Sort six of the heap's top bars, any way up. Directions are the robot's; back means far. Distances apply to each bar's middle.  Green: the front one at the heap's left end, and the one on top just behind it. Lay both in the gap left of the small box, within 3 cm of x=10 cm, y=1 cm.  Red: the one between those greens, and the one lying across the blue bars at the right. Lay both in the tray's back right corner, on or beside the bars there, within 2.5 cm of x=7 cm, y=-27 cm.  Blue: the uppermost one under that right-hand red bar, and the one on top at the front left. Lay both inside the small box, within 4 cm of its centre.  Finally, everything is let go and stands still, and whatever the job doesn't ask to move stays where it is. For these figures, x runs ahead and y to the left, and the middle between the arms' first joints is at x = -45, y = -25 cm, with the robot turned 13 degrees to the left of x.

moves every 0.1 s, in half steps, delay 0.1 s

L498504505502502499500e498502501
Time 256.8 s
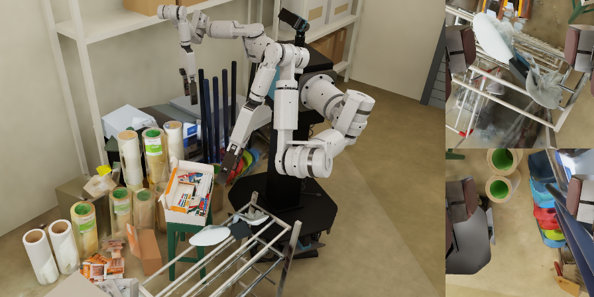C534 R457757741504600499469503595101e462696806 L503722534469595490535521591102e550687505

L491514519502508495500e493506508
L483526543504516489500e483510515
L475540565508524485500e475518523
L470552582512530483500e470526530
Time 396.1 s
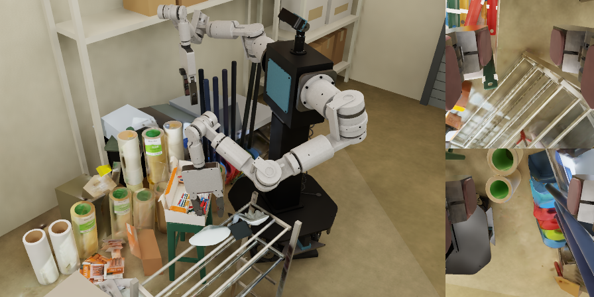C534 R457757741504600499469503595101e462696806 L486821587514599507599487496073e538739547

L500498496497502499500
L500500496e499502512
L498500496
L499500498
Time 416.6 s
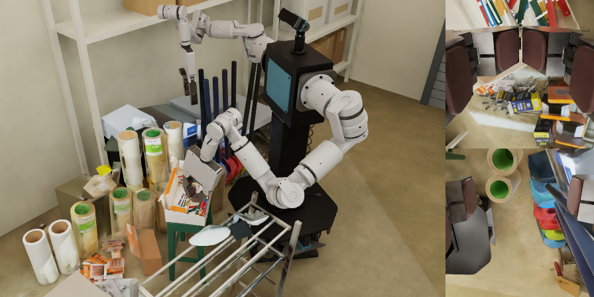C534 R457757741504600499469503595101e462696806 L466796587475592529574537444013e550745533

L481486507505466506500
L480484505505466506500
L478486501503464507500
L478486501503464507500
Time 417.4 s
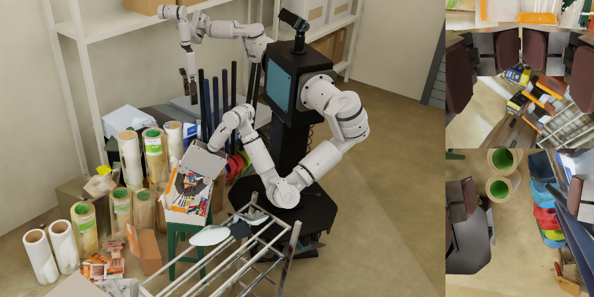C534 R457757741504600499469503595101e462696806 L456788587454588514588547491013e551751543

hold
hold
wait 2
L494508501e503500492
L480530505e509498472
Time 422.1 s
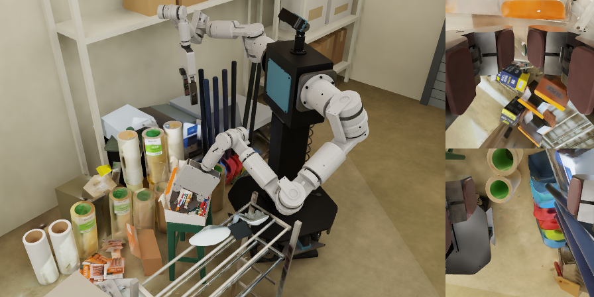C534 R457757741504600499469503595101e462696806 L449812586454588514588547492023e557749528

hold
hold
hold
hold
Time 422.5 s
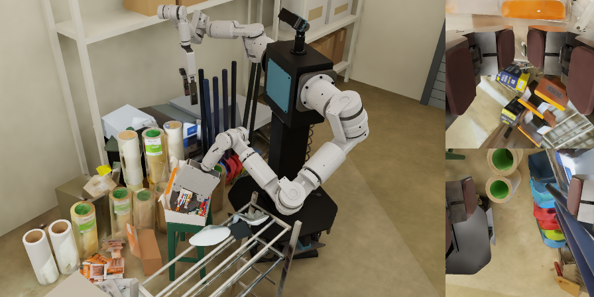C534 R457757741504600499469503595101e462696806 L449812586454588514588547492023e557749528

hold
hold
hold
hold
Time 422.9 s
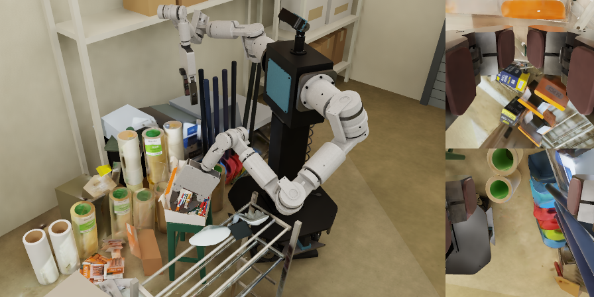C534 R457757741504600499469503595101e462696806 L449812586454588514588547492023e557749528

hold
hold
hold
L511494499
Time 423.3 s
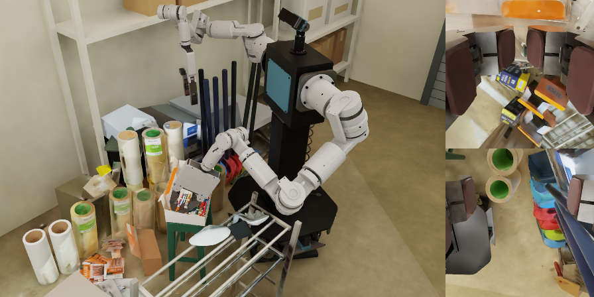C534 R457757741504600499469503595101e462696806 L449812586454588514588547492022e557749528

L522486499
L524484500
L520486500e511514508
L519486498e510516511
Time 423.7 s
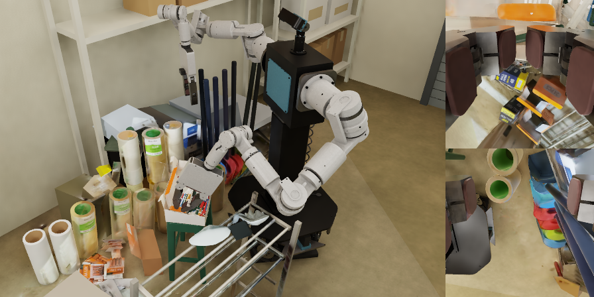C534 R457757741504600499469503595101e462696806 L453810586454588514588547492022e558749527

L522486499
L522470499
L519458498
L515442499
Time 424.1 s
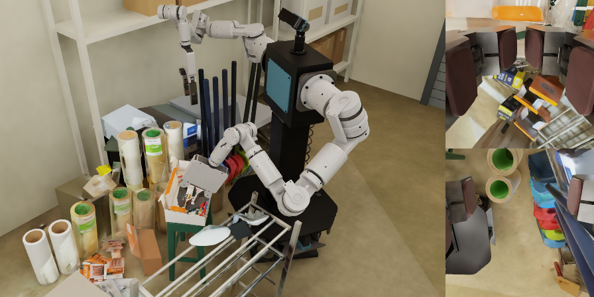C534 R457757741504600499469503595101e462696806 L457805586454588514588547491022e559751528

L515430504e474490521
L506454504e483498521
L501486506
hold
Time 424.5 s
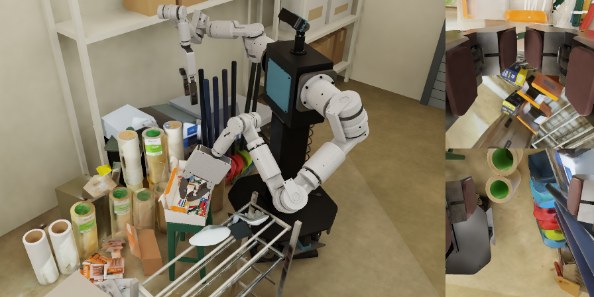C534 R457757741504600499469503595101e462696806 L459794586454587514588548492022e556749530

hold
hold
L511478504500500500540
L523456507500500500540
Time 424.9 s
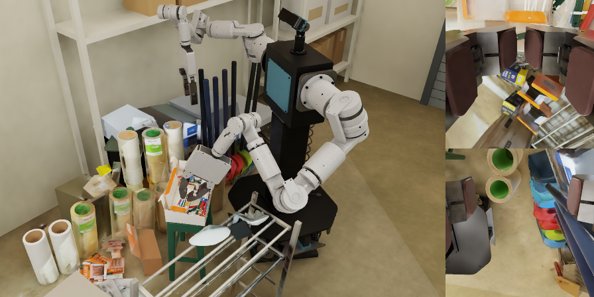C534 R457757741504600499469503595101e462696806 L460794586454588514588547492036e555748530

L511466506500500500521
L501488502500502500508e495502509
Le502506508
hold
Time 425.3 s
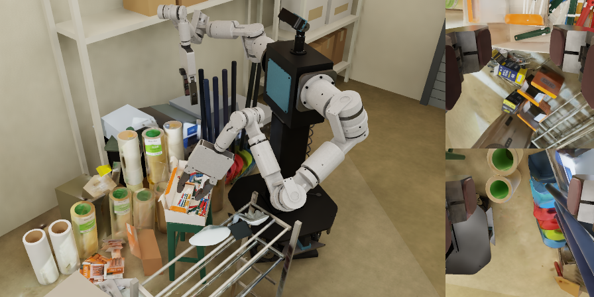C534 R457757741504600499469503595101e462696806 L462789587454588514588547491072e553747531

hold
hold
hold
hold
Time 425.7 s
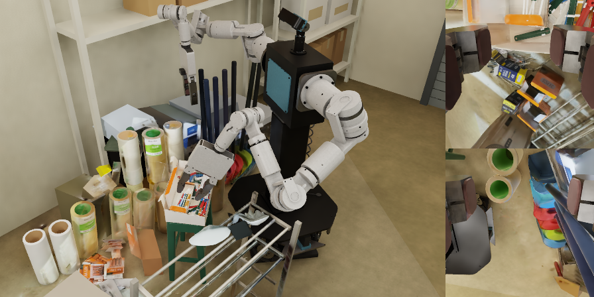C534 R457757741504600499469503595101e462696806 L463789587454588514588547491072e554747531

hold
L500500500500500500505
hold
hold
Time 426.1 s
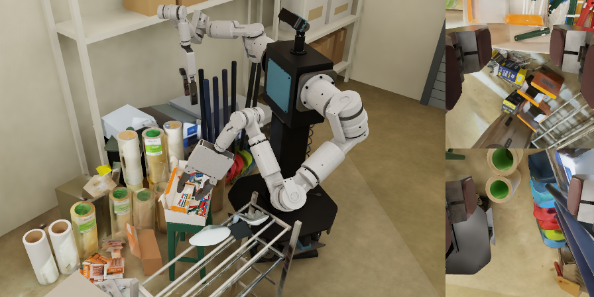C534 R457757741504600499469503595101e462696806 L463789587454588514588547491071e554747531

hold
hold
hold
hold
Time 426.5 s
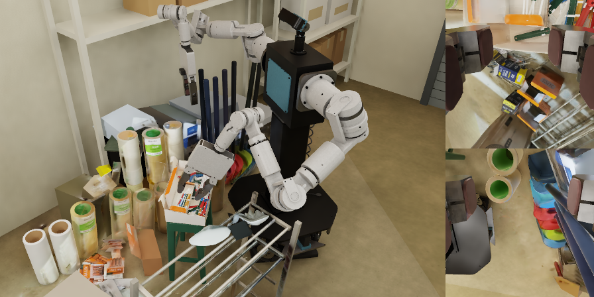C534 R457757741504600499469503595101e462696806 L463789587454588514588547491070e553747531

hold
hold
hold
hold
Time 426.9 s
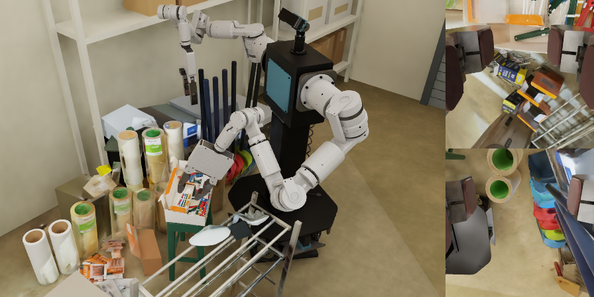C534 R457757741504600499469503595101e462696806 L463789587454588514588547491070e553747531

hold
hold
hold
hold
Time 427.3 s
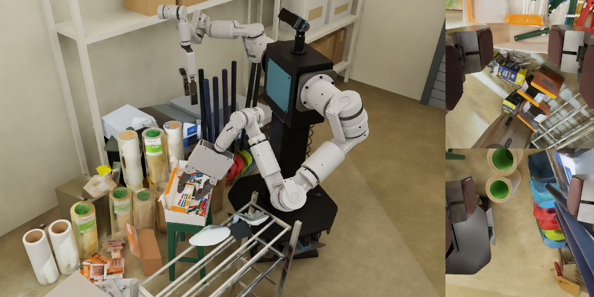C534 R457757741504600499469503595101e462696806 L463789587454588514588547491071e553747531

hold
hold
L501504506501500497505e497498504
L503510521502502490500e481488511
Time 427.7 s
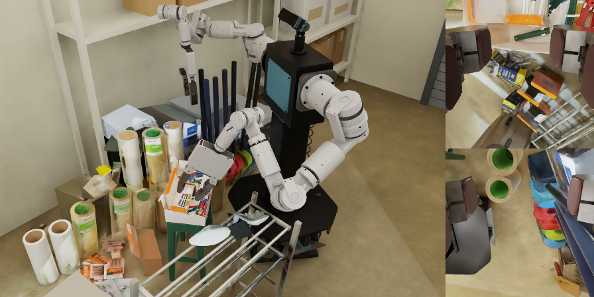C534 R457757741504600499469503595101e462696806 L463789587455588514588547491073e553747532

L506518541504504480500e463472520
L512518558507504472500e447456527
L519514568507504468500e437444536
L528506573507504464500e433434545
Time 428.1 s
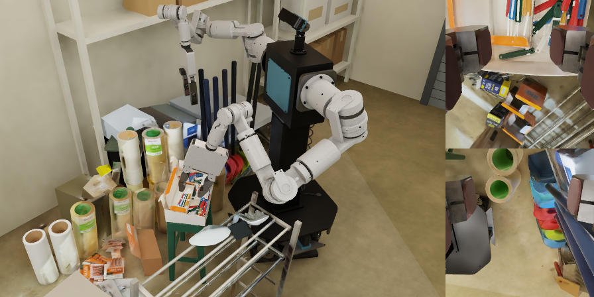C534 R457757741504600499469503595101e462696806 L465793597470593519594532490072e545741536

L535494574506504462500e433424549
L538482573506502462500e436420552
L539472564503500463500e443420553
L537466556503500468500e453426551
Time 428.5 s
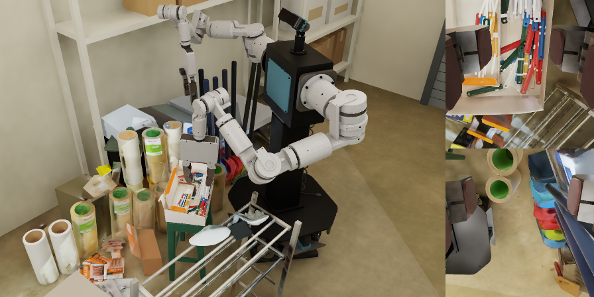C534 R457757741504600499469503595101e462696806 L473792612498597524599505489070e532726546

L531464547503498474500e467438542
L522470534502498481500e478454533
L514480520499498489500e487470519
L506492508e494488507
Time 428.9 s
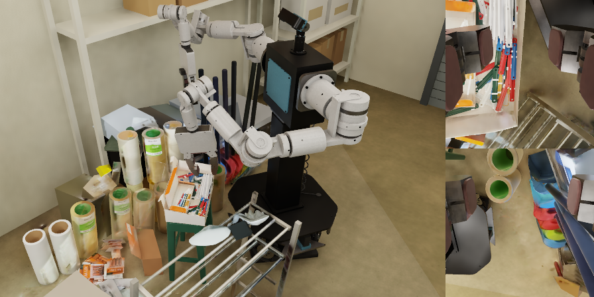C534 R457757741504600499469503595101e462696806 L479786621514595526599488490069e525715554

hold
hold
hold
hold
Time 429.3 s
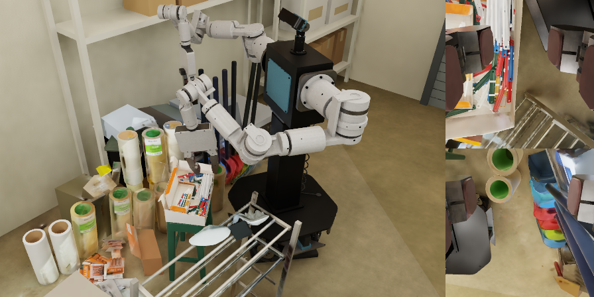C534 R457757741504600499469503595101e462696806 L480785621515595526599487491070e525713555

hold
hold
hold
hold
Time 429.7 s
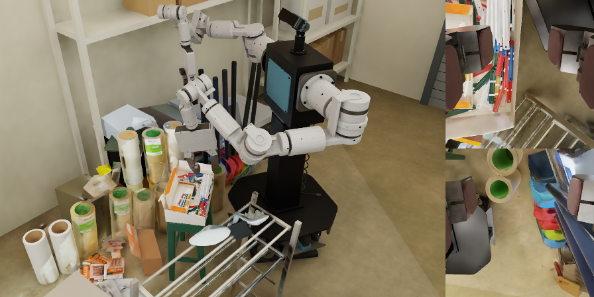C534 R457757741504600499469503595101e462696806 L480785621515595526599487491071e525713555

hold
hold
hold
hold
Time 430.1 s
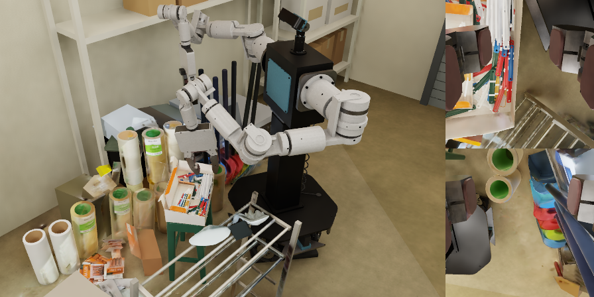C534 R457757741504600499469503595101e462696806 L480785621515595526599487491072e525713555

hold
hold
hold
hold
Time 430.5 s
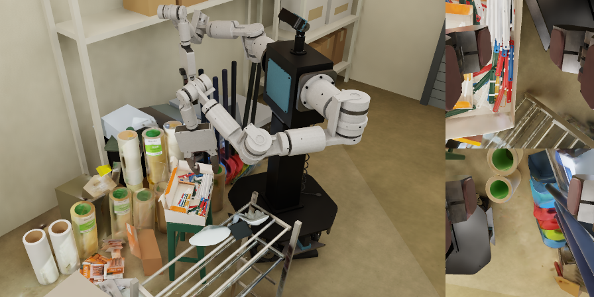C534 R457757741504600499469503595101e462696806 L480785621515595526599487491072e525713555

hold
L500500500500500500505
hold
hold
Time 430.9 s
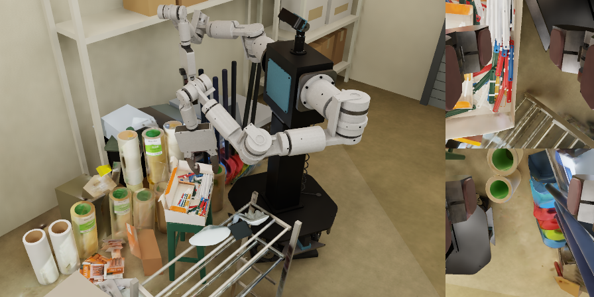C534 R457757741504600499469503595101e462696806 L480785621515595526599487491070e525713555

hold
hold
hold
hold
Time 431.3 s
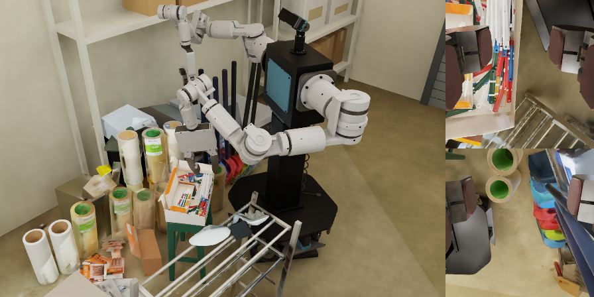C534 R457757741504600499469503595101e462696806 L480785621515595526599487491070e525713555

hold
hold
hold
hold
